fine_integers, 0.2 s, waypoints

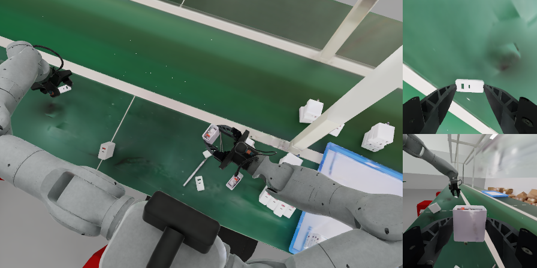R 324 58 169, 17 98 -13, 99 -16 3, 55. L 265 691 45, 10 11 -99, -80 60 -2, 49. Camera 79 -28 1014, 26 14 -95, 46 -89 0
32449,5804,16905,-14230,-12412,-12823,5530,26457,69065,4460,-13375,26865,778,4932

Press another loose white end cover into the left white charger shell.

32427,5817,16877,-14221,-12410,-12815,1506,24972,63661,6438,-10200,28838,728,3890
